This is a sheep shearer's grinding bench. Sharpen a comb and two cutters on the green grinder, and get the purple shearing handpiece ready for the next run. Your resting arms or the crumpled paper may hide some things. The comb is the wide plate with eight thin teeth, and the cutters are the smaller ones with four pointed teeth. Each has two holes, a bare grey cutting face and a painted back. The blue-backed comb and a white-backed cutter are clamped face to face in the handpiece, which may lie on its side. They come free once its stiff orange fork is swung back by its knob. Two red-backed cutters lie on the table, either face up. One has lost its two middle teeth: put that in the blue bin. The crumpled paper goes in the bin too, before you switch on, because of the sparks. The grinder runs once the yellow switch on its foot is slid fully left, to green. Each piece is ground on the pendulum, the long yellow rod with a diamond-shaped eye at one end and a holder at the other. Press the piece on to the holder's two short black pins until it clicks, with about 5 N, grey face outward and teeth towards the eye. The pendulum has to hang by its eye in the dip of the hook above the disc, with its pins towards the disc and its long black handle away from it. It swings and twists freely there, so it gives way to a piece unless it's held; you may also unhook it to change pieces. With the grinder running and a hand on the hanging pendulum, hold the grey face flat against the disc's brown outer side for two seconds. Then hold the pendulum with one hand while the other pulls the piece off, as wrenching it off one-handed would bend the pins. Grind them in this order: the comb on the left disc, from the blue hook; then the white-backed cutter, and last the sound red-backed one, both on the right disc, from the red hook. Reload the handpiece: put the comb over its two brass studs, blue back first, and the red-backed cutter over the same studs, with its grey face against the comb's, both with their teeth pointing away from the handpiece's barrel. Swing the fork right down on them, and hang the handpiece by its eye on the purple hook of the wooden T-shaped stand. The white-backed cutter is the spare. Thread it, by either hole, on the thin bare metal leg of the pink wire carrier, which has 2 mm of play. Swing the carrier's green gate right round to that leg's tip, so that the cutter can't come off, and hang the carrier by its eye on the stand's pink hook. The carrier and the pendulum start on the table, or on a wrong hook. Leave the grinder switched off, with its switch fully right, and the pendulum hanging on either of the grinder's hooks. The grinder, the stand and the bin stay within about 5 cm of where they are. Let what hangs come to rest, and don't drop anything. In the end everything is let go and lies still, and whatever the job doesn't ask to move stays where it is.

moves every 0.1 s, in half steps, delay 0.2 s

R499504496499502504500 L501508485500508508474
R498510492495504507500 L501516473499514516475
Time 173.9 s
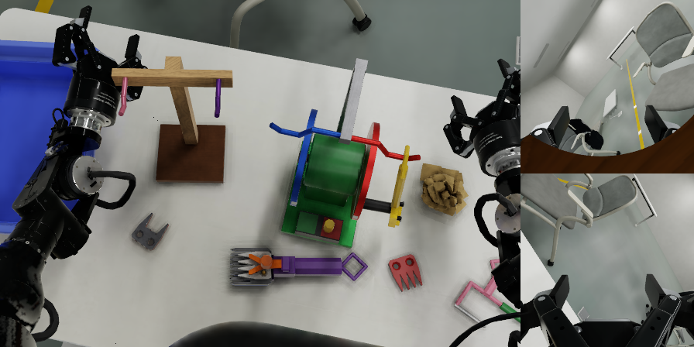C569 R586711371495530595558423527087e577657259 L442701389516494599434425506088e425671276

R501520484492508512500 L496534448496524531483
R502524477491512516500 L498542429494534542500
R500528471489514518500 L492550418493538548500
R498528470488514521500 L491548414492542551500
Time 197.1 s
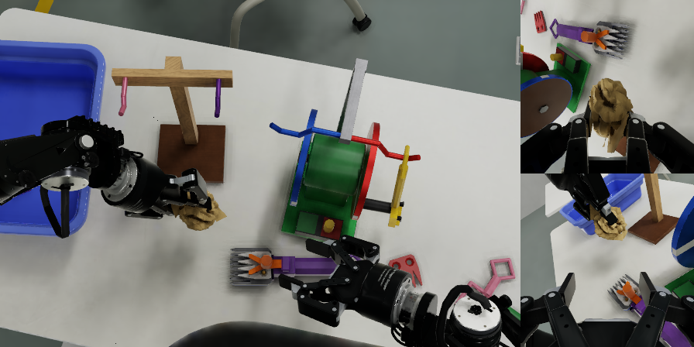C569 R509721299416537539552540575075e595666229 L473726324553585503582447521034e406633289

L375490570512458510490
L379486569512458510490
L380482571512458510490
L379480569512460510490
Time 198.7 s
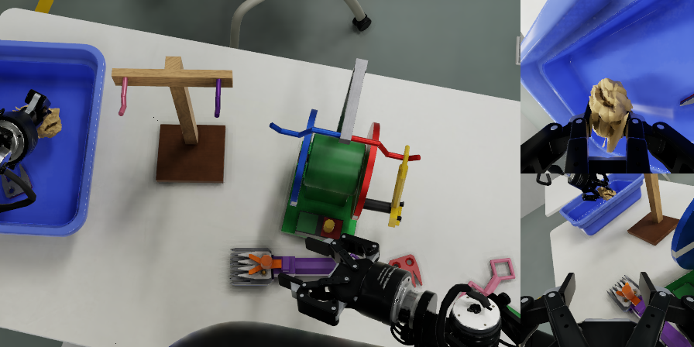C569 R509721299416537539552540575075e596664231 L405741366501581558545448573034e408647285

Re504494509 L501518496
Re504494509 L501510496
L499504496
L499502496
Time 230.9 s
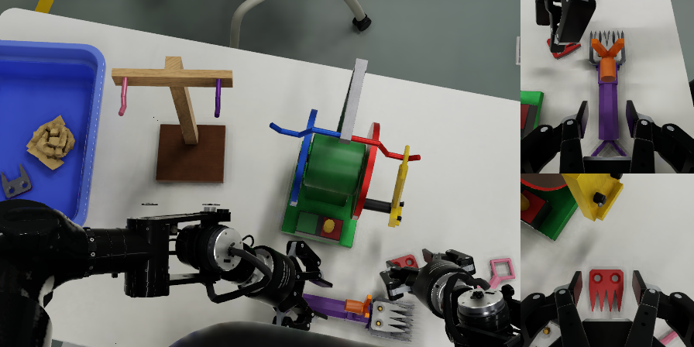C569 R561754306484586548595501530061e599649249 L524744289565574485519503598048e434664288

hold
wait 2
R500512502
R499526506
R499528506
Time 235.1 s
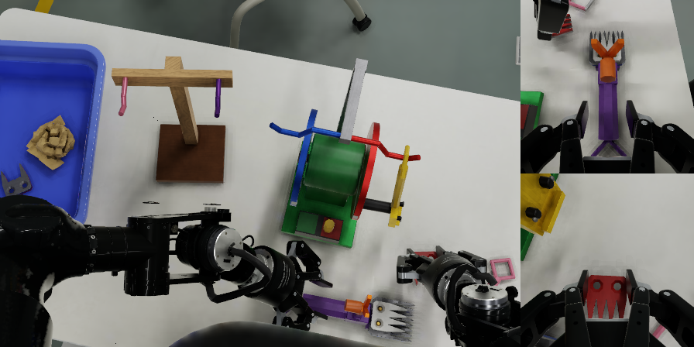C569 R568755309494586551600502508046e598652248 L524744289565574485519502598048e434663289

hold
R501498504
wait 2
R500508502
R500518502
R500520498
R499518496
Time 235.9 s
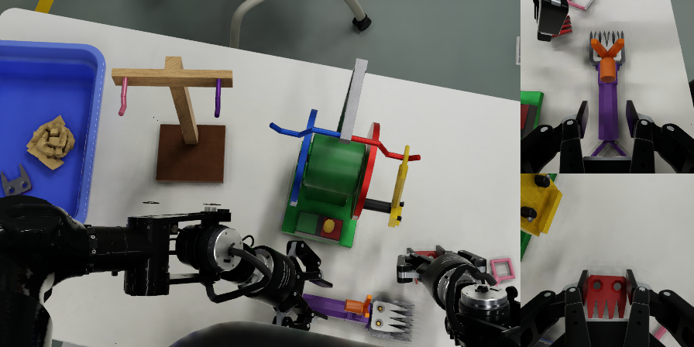C569 R569756309495586551600502508046e597653248 L524744289565574485519502598048e434663289

R500512498
R500510498
R500506498
hold
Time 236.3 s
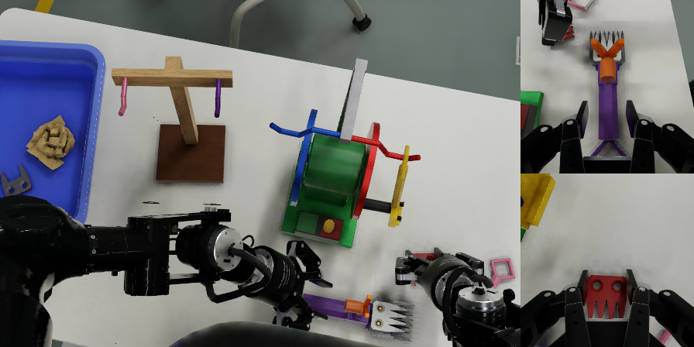C569 R569759309495586551600502508046e595654248 L524744289565574485519502598048e434663289

hold
hold
hold
R500500500500500502516
R500500500500500502516
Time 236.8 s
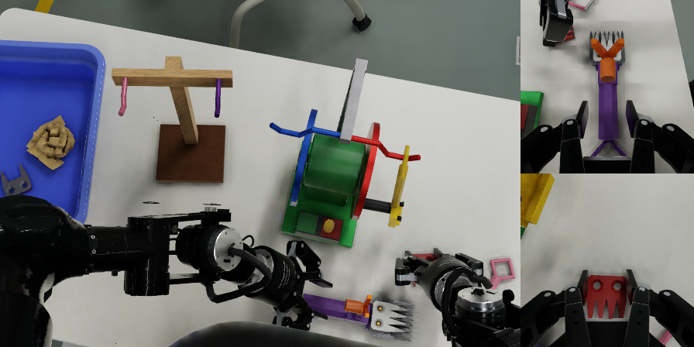C569 R569760309494586551600502508046e595655248 L524744289565574485519502598048e434663289

R502500498500500500515
hold
hold
hold
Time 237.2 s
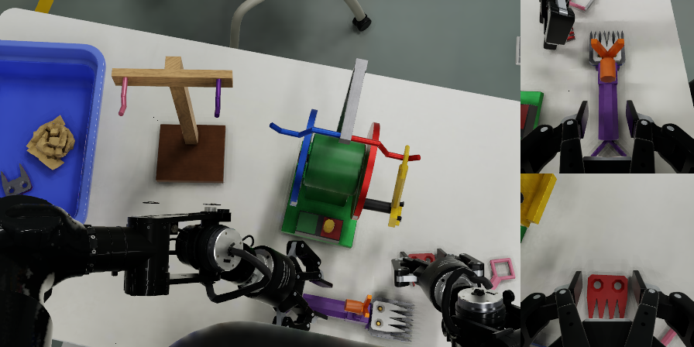C569 R568760309494586551600503508061e595655248 L524744289565574485519502598048e434663289

hold
R499482496
R500464492
R502430481500494500500
R500404471502488500500
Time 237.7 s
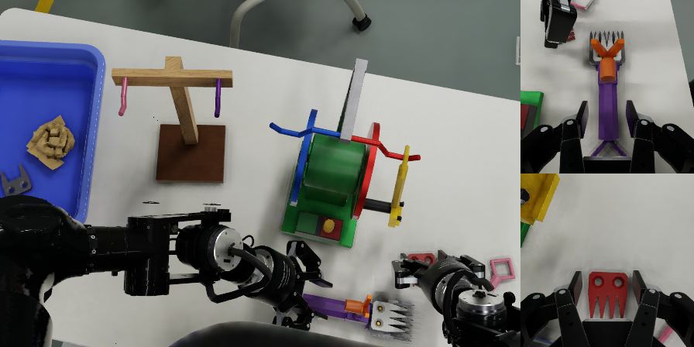C569 R568758308494586551600503508061e597653247 L524744289565574485519502598048e434663289

R493422467504464499500
R484450462504442499500
R483474458502436498500
R481482465502436498500
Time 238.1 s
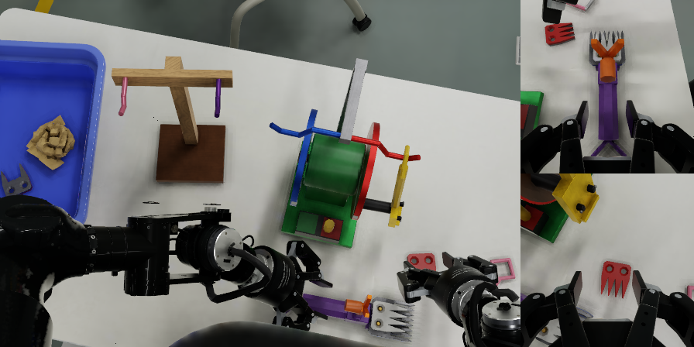C569 R565743301483585550596503528061e607642244 L524744289565574485519502598048e434663289

R479486466500436498500
R479486467500436498500
R479488467502438498500
R479488467502438498500e497482515
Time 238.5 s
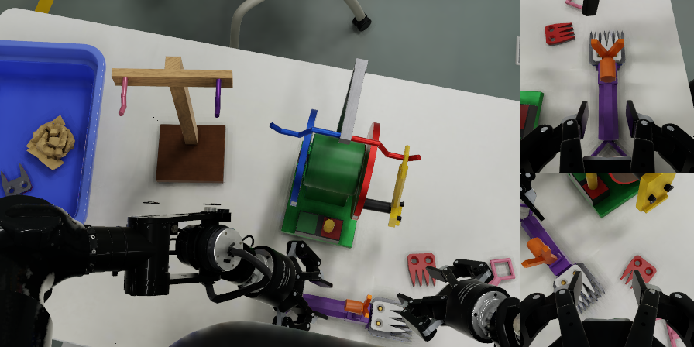C569 R560740292461585536572503570061e610634244 L524744289565574485519502598048e434663289

R476498470500440498500
R474508475500442498500
R472532483500458498500
R473552495502476500500
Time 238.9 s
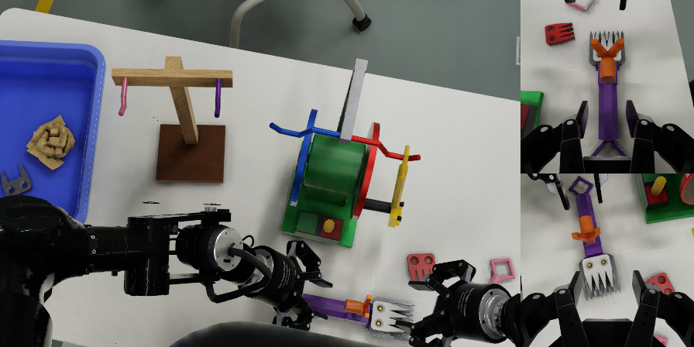C569 R555739285451586516534502594061e608632248 L524744289565574485519502598048e434663289

R476550495500488500500
R483538495
R490520500
R496508499
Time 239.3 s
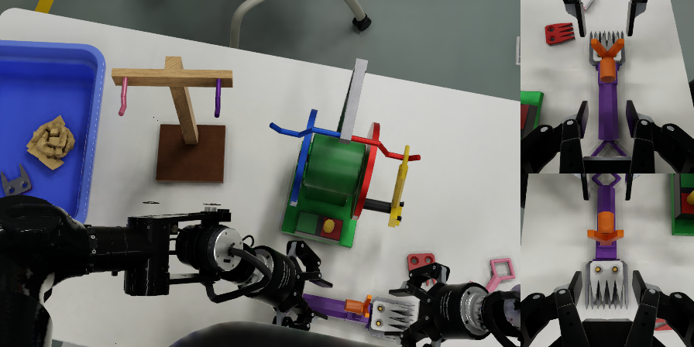C569 R551748284449586508519502598061e603637253 L524744289565574485519502598048e434663289

hold
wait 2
R494512501
R490522500
R490524500
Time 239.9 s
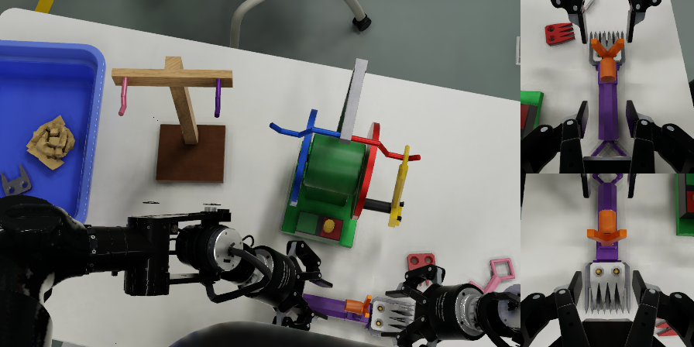C569 R551750284449586508518502598061e601639253 L524744289565574485519502598048e434663289

R492520502500502498500
R492514502
R492508502
R496504503
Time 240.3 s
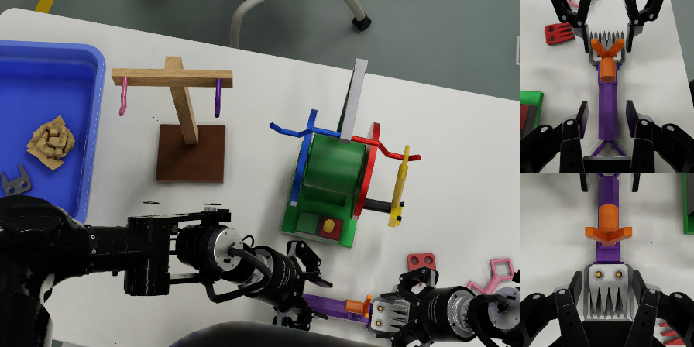C569 R549754283450586508519502598061e599643254 L524744289565574485519502598048e434663289

hold
hold
hold
hold
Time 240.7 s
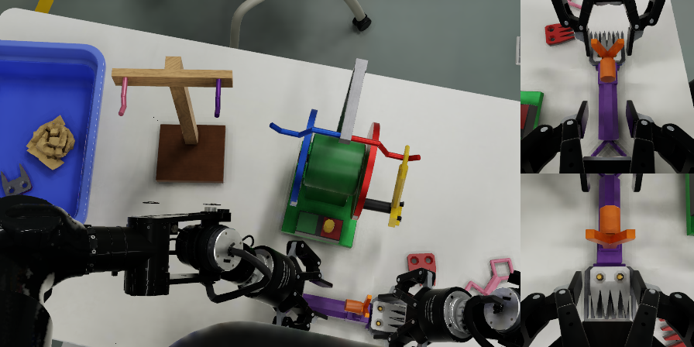C569 R549755283450586508519502598061e599643254 L524744289565574485519502598048e434663289

R500500502502500500460
R500500502500500500460
R500500498500500500460
R500500500500500500460
R500500498500500500460
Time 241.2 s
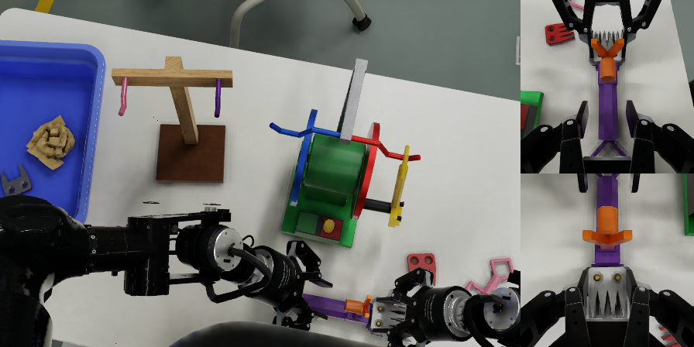C569 R549755284450586508519502598046e599643254 L524744289565574485519502598048e434663289

R502500498500500500460
hold
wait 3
R500482500
R500464500
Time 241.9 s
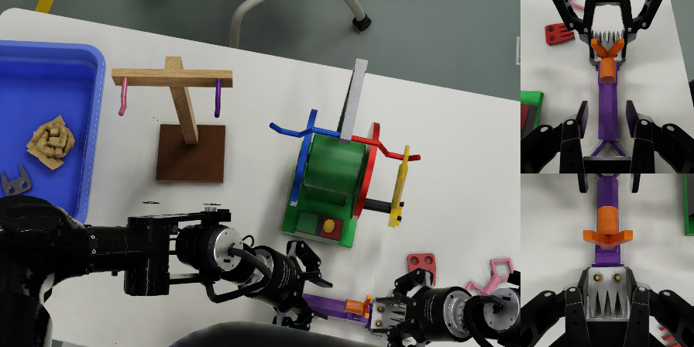C569 R549755284450586508519502598046e599643254 L524744289565574485519502598048e434663289

R503448505
R506442509
R520446508502512500490
R534454505502522500490
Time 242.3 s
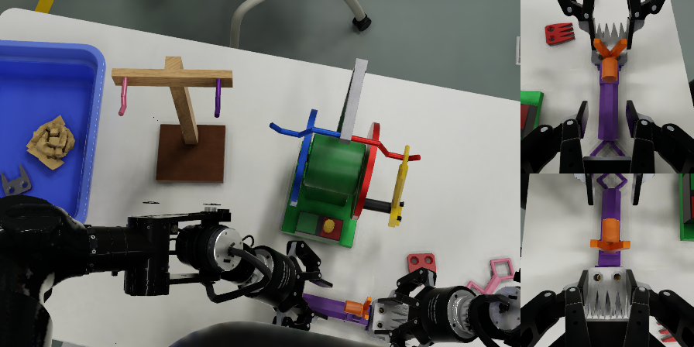C569 R548748283450586507519502598046e602638253 L524744289565574485519502598048e434663289

R549472500500534498490
R554484503500542500490
R563498498500552500490
R571506496500560498490
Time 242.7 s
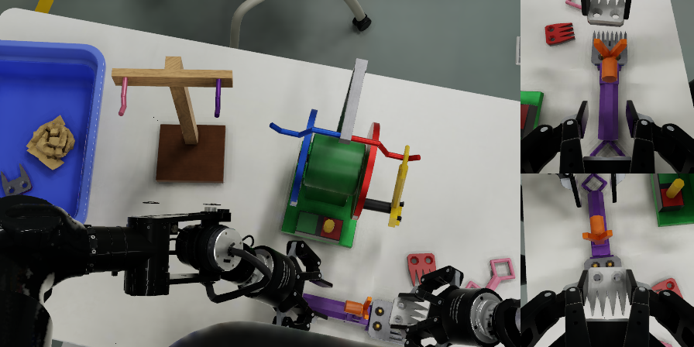C569 R555740283453586517536502593046e609631247 L524744289565574485519502598048e434663289

R575510489498564498490
R575510489498564500490
R577510487498564500490
R576508485500564500490
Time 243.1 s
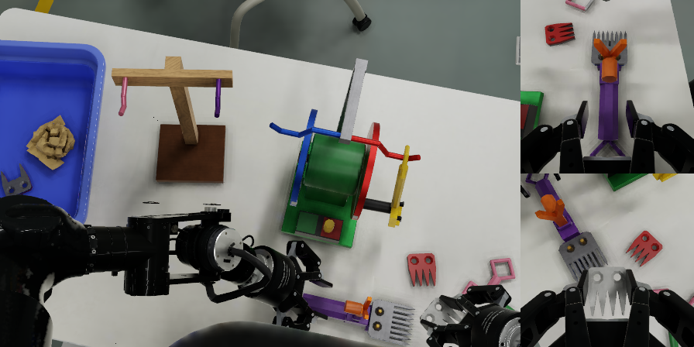C569 R569741282465587535572501569046e614631238 L524744289565574485519502598048e434663289

R578506480500562500490
R579506478500562500490
R575506479500560500490
R571508478500558500490
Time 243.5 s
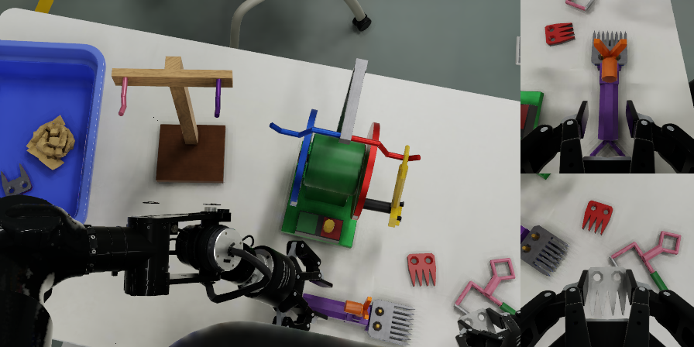C569 R585742279484587548596502529046e617632229 L524744289565574485519502598048e434663289

R559520480502548500490
R551532481502542502490e494530481
R530546486500526502490e488540490
R515556491498514500490
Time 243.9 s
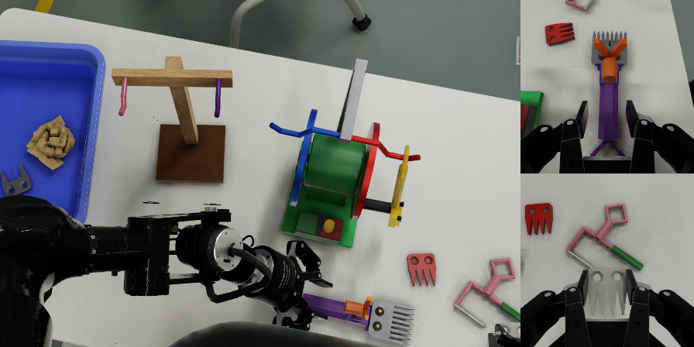C569 R598745275503586551600502491046e617635225 L524744289565574485519502598048e434663289

R500546498
R495532503
R496516503
R496506503
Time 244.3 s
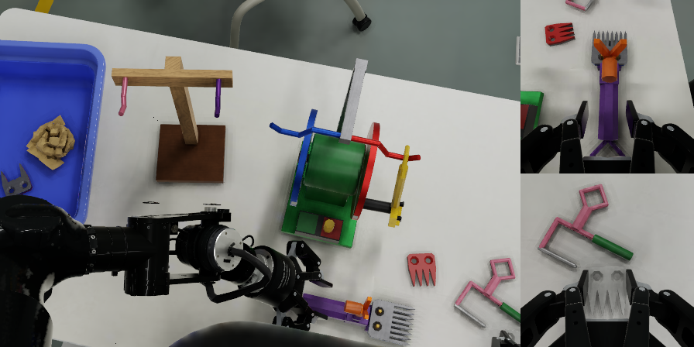C569 R601754274508586550598501481046e615641224 L524744289565574485519502598048e434663289

R499500504
R499500504
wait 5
R500510498
R498520492
R498524488
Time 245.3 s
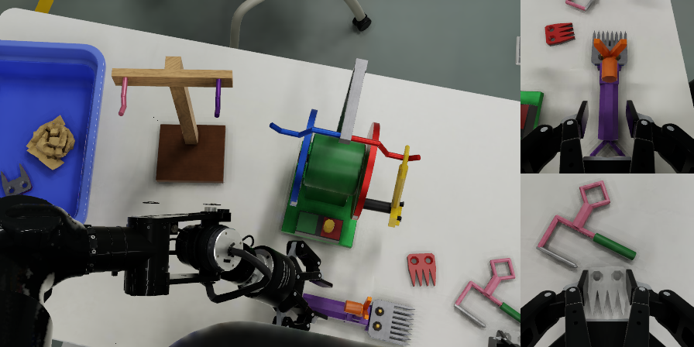C569 R601756274508586550598502481046e614643225 L524744289565574485519502598048e434663289

R496520489
R496514493
R497510495
R499506496
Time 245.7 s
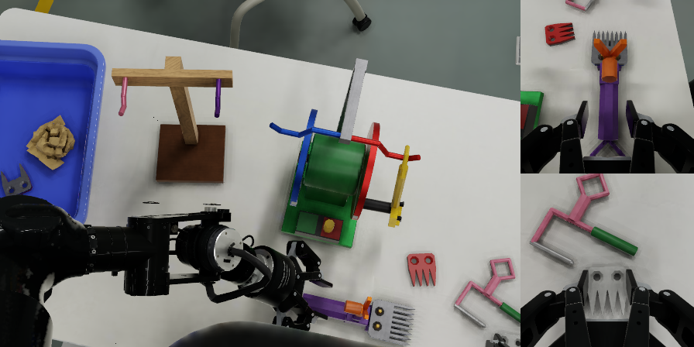C569 R601759273508586550598502481046e612646225 L524744289565574485519502598048e434663289

R499504496
R499504494
R499504494
R499504494
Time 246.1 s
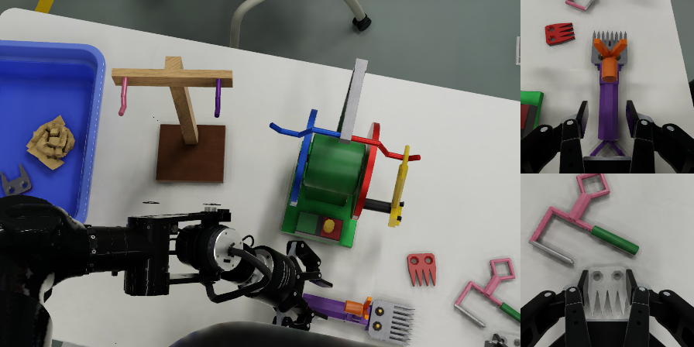C569 R601760273508586551598502481046e612647225 L524744289565574485519502598048e434663289

R499504494
R499504494
R499504494
R499504494496498501516
R499504494496498501516
R499502494498500500514
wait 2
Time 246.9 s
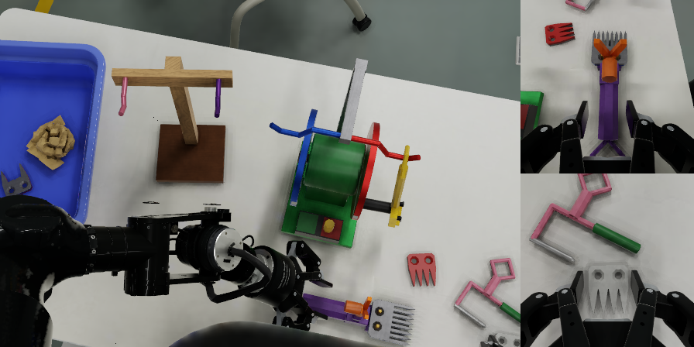C569 R600760273507586550598502481059e612647225 L524744289565574485519502598048e434663289

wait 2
R499484496
R498466492
R498438490502498500500
R498420488504496499500
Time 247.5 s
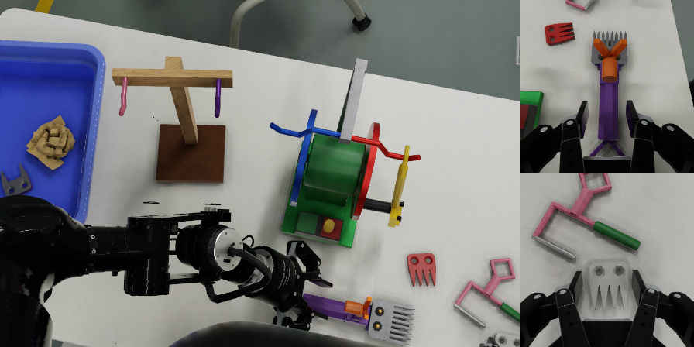C569 R600758271507587549598503481060e613645224 L524744289565574485519502598048e434663289

R485414509512488500500
R472412532520480500500
R454416554527472503500
R444420564531468504500
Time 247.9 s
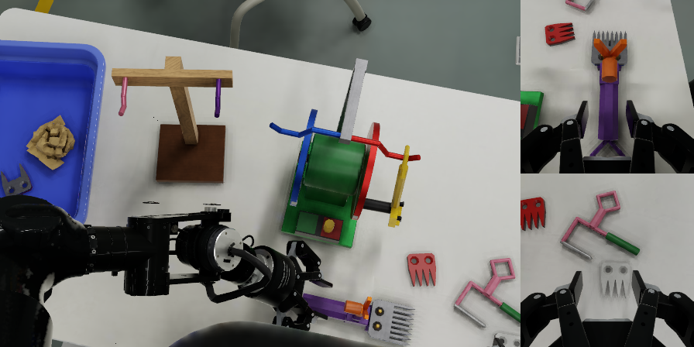C569 R596743271503584555599504489060e617635221 L524744289565574485519502598048e434663289

R435422572535466503500
R431424573537464503500
R427424572537462503500
R427424572537462503500
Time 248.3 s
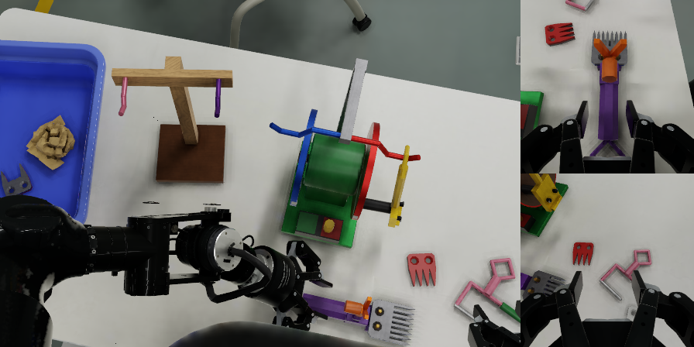C569 R584727285486569571599505514060e619630221 L524744289565574485519502598048e434663289

R425426574537464503500
R425428574537466501500
R425440574533470502500
R429452573527474501500
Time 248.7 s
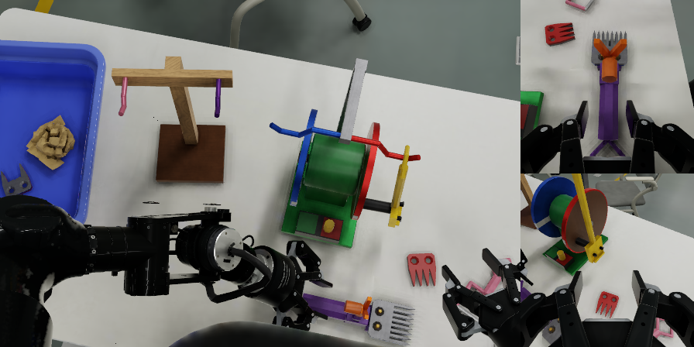C569 R569713300465548580591499540060e618631224 L524744289565574485519502598048e434663289

R442476565518484500500
R453494560510490500500e478536535
R468506543504496499500
R477508529
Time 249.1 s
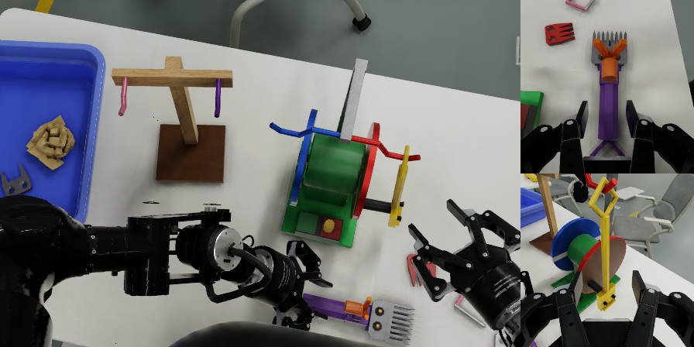C569 R557705314453535581584492553060e615635231 L524744289565574485519502598048e434663289

R488508513
R495500507
R501498504
R503498504
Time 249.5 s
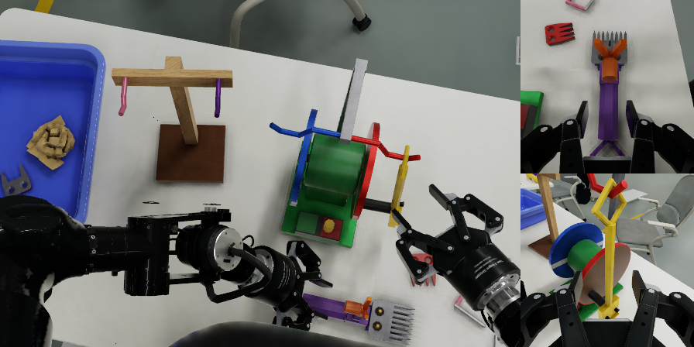C569 R553706318452535580584491554060e613639235 L524744289565574485519502598048e434663289

hold
hold
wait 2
R493506514500500502475
R485510527500500502475
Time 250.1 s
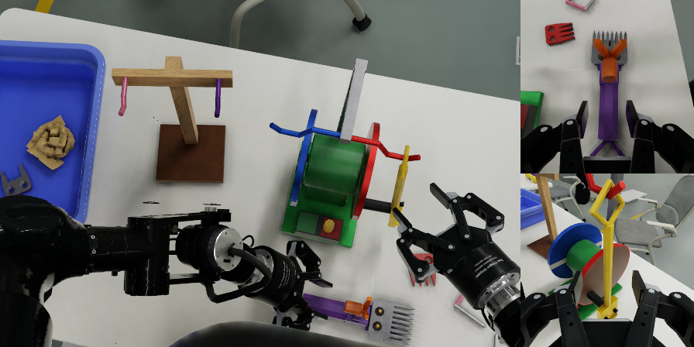C569 R553706319452535581584491554060e612639235 L524744289565574485519502598048e434663289

R479508529500498500484
R480508524
R487506517
R490504510
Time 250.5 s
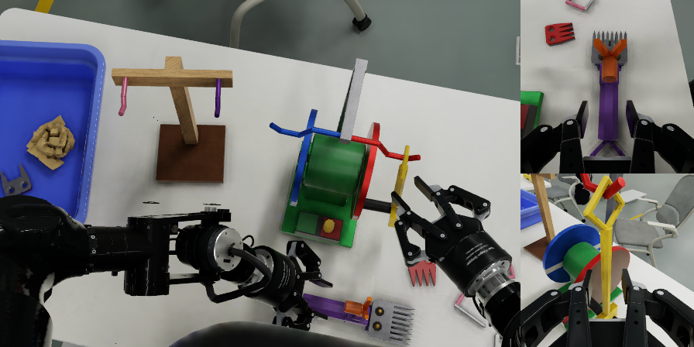C569 R551708324452534581584491554037e610641238 L524744289565574485519502598048e434663289

R495502505
hold
hold
hold
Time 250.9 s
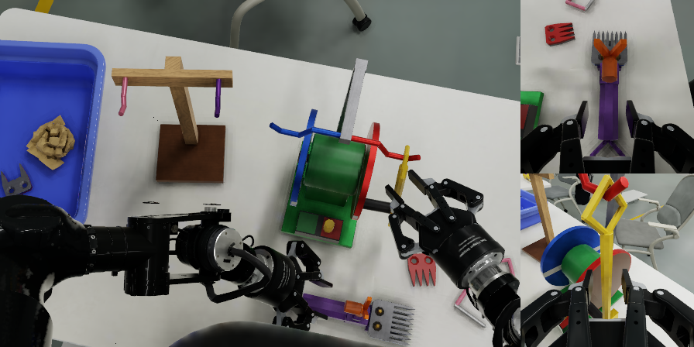C569 R549709326452534581584491554037e609643240 L524744289565574485519502598048e434663289

R498502498500500500463
R500502498500500500463
R500502498500500500477
R500502500500500500488
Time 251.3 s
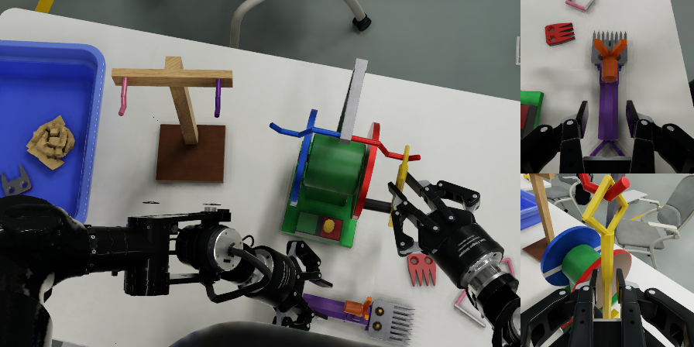C569 R549709326452534581584491554018e609643240 L524744289565574485519502598048e434663289

R500502500500500500488
R500500498500500500488
R500500498
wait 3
R500492500
R502484500
R500482502
R501482504
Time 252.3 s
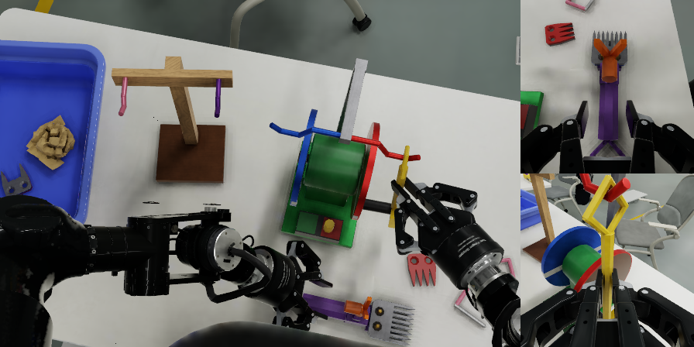C569 R549708325452535580584492554012e609642239 L524744289565574485519502598048e434663289

R515478501
R528472498
R535476499
R533480500
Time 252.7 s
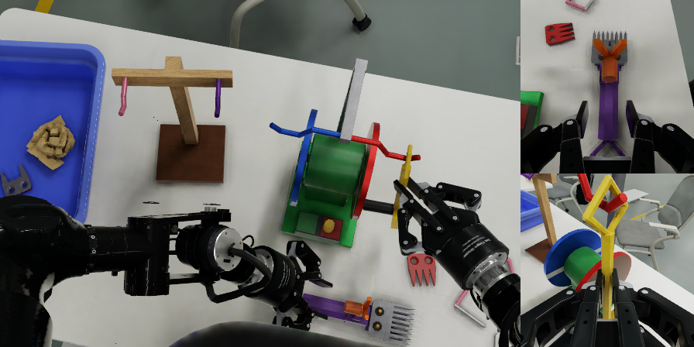C569 R550705324451535580584492554012e611640238 L524744289565574485519502598048e434663289

R524486499
R518488500
R511492502
R505494503
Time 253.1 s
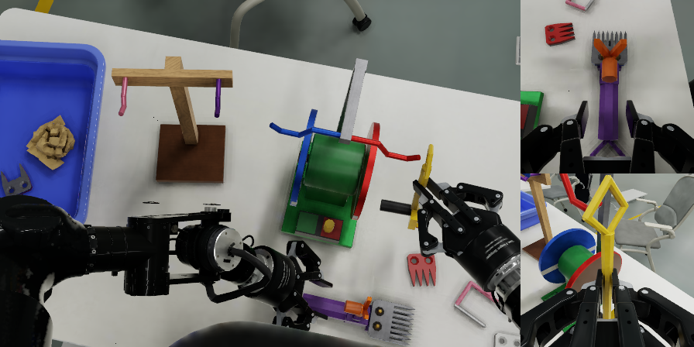C569 R556703323452535580584491554012e613637236 L524744289565574485519502598048e434663289

R503494504
R503494504
R503494504
R501494504
R501496504
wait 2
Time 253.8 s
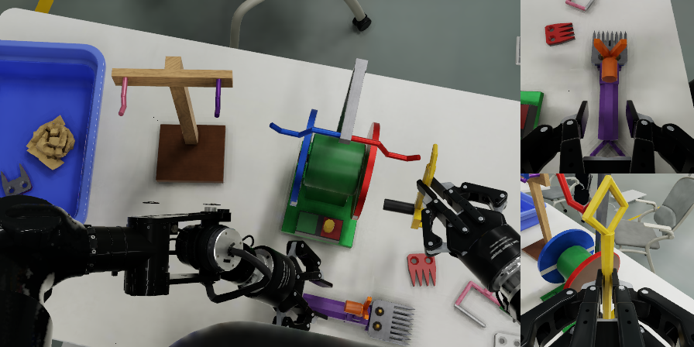C569 R557702324452535580584491554012e614636235 L524744289565574485519502598048e434663289

hold
R517498494 L491488508504496501491
R532498487 L485478517511492502491
R529518474491502498490 L477468525517488503493
R512536459483500497490 L471462528519486502500
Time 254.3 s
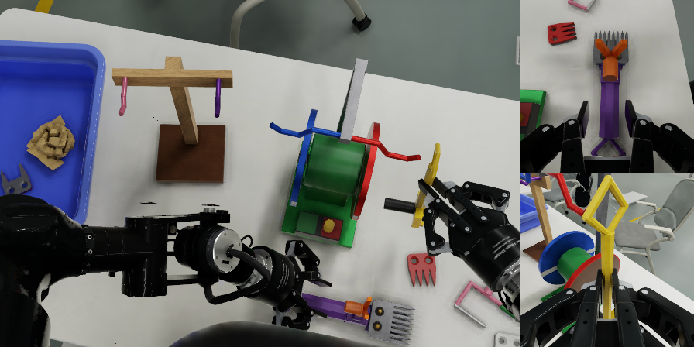C569 R558701323451534580583492554012e614636235 L523742290565575488517500598043e432662289

R479550455479498498490 L470462524519488502500
R459556459477498497490 L470466524519488504500
R423554475473498497490 L474468524519486504500
R402548489473498497490 L478472523517486503500
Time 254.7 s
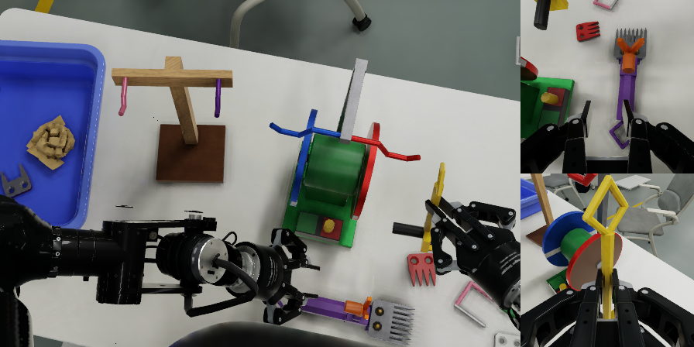C569 R559709316452544576584496555012e615635234 L518735295564577505508486599039e425659289

R377530506473496497490 L488486521513490502500e495492503
R364524515471494496490 L496498521513492504500e508496509
R371506520477494497490 L510512518509496502500
R391502518481496496490 L524522507
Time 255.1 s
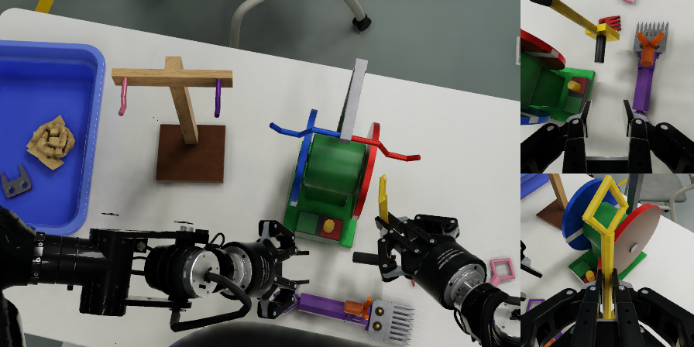C569 R541719314455561565584504554012e608640243 L515731300561577520500475597039e422658288

R425500513487496495490 L521524504
R447498509491496498490 L516516501
R476500503e484512509 L508508498e515494511
R490500500e494510499 L504504497e510492510
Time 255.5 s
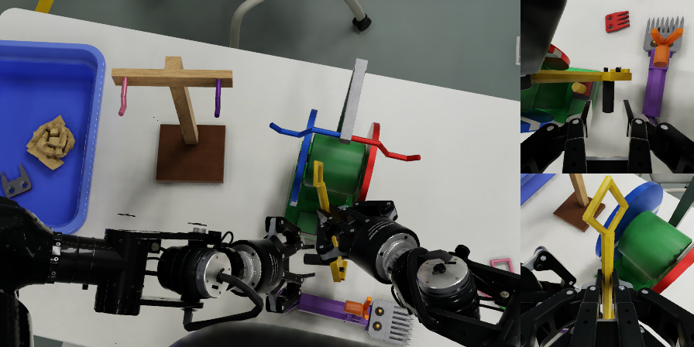C569 R523720317456570555583509555012e598644254 L518734303560577523499473596039e426660289

R499506496 L503498504
R499504496 L504498501
R500504498
R500504498
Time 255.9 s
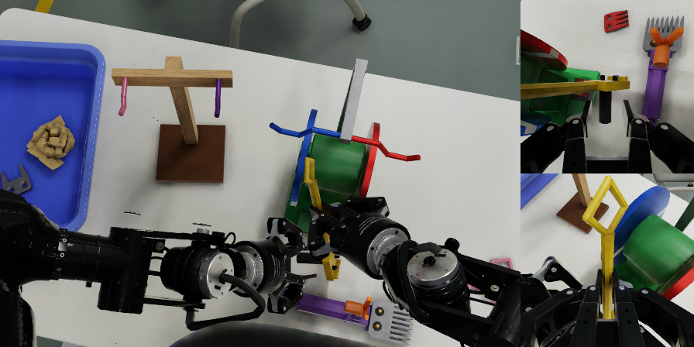C569 R521719318455571555583510555012e596645255 L518735303560577522499473596039e427659290

hold
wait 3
L507512507
L517524513
L520526510
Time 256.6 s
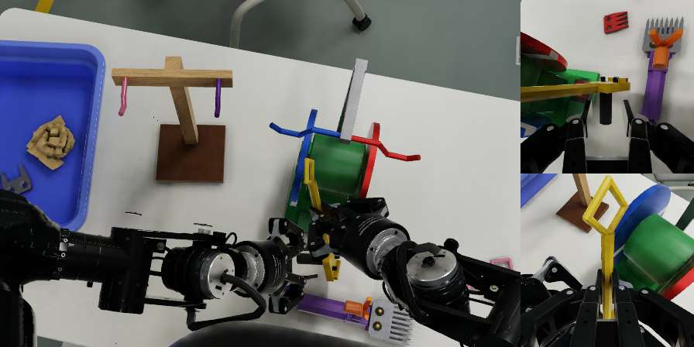C569 R521720317456571554583509555012e596645255 L519735303560577522499473596039e428659290

L519522504
L513516502500500502500
L508512500e520494510
L504506499e512492510
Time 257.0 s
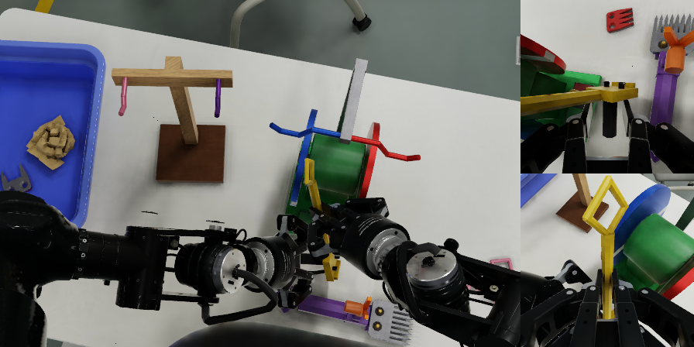C569 R521720317456571554583509555012e596645255 L522740305560577523499473596039e432661290

L503500504
hold
hold
L502498498500500500461
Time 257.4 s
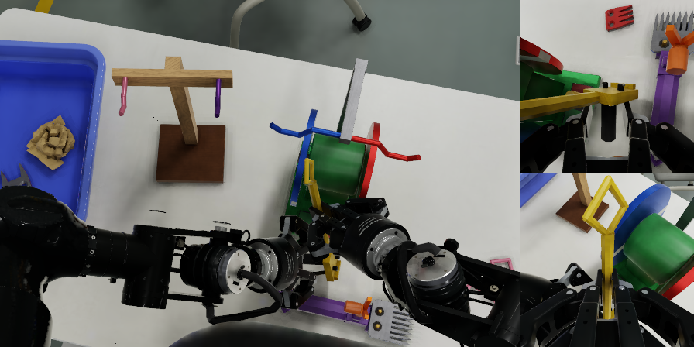C569 R521720317456571554583509555012e596645255 L523741305559577523499473596039e435661291

L502498498500500500461
L502500498500500500474
L502500500500500500483
L502500500500500500483
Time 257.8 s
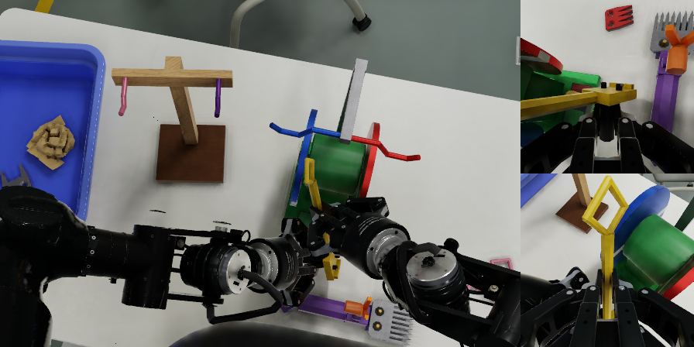C569 R521720318456571555583509555012e596645255 L523741305559577523499473596018e435661291

L500500500500500500483
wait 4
R500500498500500500540
R500500498500500500540
R500498500502500500540
R500498502502500500539
R500500502500500500526
